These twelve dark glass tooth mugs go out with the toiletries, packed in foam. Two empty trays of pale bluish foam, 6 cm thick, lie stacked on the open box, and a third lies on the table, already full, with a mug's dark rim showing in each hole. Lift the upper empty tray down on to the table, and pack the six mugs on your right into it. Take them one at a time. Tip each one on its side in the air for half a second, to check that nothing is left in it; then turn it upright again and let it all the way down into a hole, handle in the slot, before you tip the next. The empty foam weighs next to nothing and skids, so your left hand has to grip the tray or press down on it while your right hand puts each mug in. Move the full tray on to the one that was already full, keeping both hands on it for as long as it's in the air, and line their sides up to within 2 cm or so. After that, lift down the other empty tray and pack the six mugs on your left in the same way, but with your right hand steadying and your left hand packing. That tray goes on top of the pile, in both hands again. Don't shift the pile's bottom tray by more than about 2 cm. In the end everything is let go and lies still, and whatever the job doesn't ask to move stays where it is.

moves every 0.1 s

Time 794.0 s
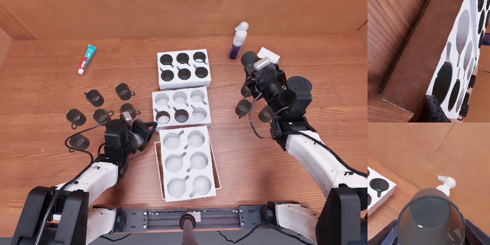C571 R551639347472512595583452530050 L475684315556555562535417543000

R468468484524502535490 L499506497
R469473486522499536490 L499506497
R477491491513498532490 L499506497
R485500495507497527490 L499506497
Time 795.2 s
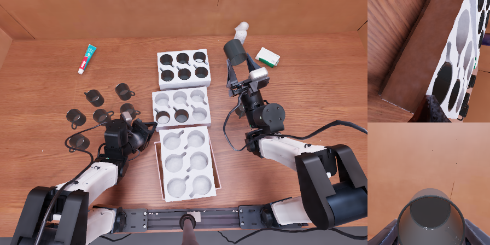C571 R537627343473467590596485523050 L475684315556555562535417543000

R503498498 L499506497
R501497498 L499506497
R500496498 L499506497
R500497498 L499506497
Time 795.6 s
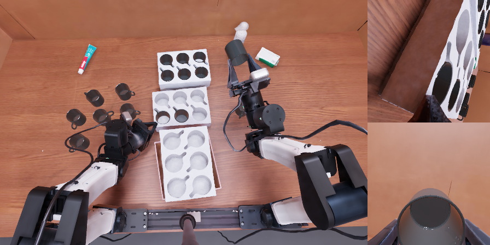C571 R538627343474467591596485522050 L475684315556555562535417543000

R500497498 L500506497
R499497498 L499506496
R500496499 L499506497
R500497499 L499506497
R500498499 L499506497
L499506497
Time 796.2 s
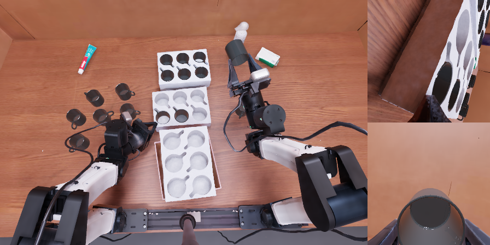C571 R538626342474466591596485522050 L475684315556555562535417543000

L499506497
L499506497
L499506497
R490505499493497502490 L499506497
R480511498486495504490 L499506497
R465517496476493508490 L499506497
R458520495470493511490 L499506497
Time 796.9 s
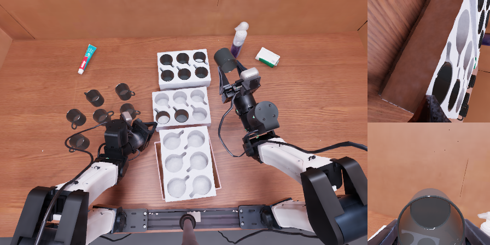C571 R529635341468489594595493532050 L475684315556555562535417543000

R454516496467496513490 L499506497
R452505499468500514490 L500506496
R450501501469504514490 L500506496
R448502502468508512490 L499506497
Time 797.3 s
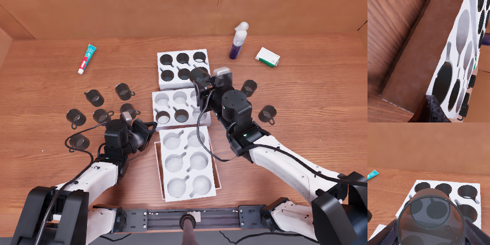C571 R512646337463530588593514534050 L475684315556555562535417543000

R446508504467512509490 L499505497
R443519506465514505490 L499505497
R440528505465518501490 L499506497
R438530505467521498490 L499505497
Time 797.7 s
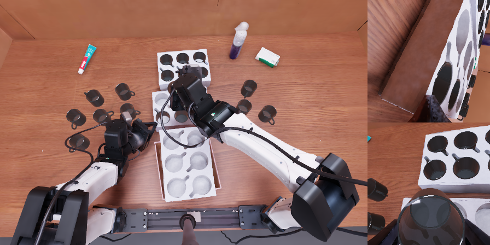C571 R495653334471563572596522519050 L475684315556555562535417543000

R450528508477519497490 L499505497
R465528511486517497490 L499505497
R484527511492513497490 L499506497
R494525511496509497490 L499506497
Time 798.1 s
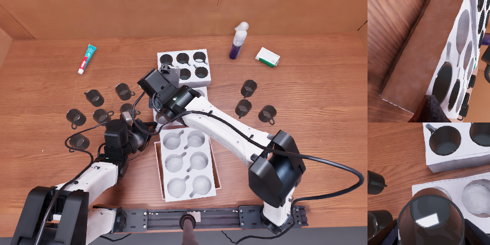C571 R481663334484580558598519501050 L475684315556555562535417543000

R498517508499505497490 L499505497
R498510507500503497490 L499506497
R498506507501502497490 L499505497
R498506507501502497490 L499505497
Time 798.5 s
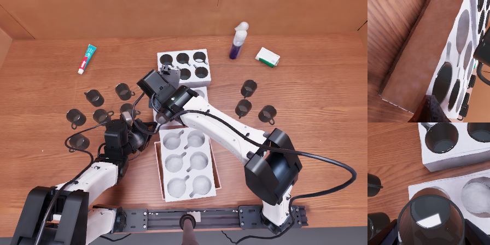C571 R481665335486581557598519497050 L475684315556555562535417543000

R498507507500502497490 L499506497
R497507506500502497490 L499506497
R498507505 L499506497
R500504502 L499505497
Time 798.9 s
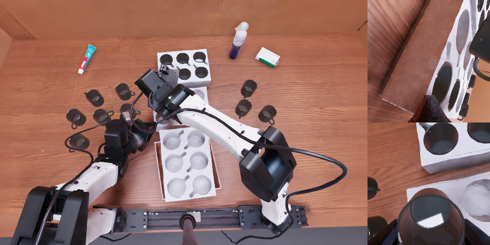C571 R481667336489581557599517496050 L475684315556555562535417543000

L499506497
L499506497
L499506497
L499506497
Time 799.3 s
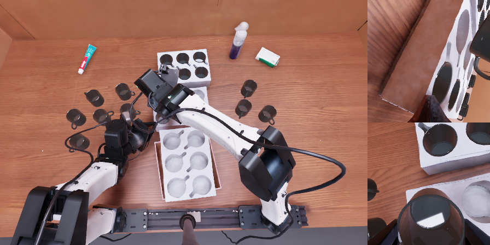C571 R481666336489581558599516495050 L475684315556555562535417543000

L499506497
L500505497
R497503499 L500506496
R495505498500498500490 L499506497
R496508499499498499490 L499506497
R498509500 L499506497
R499510500 L499506497
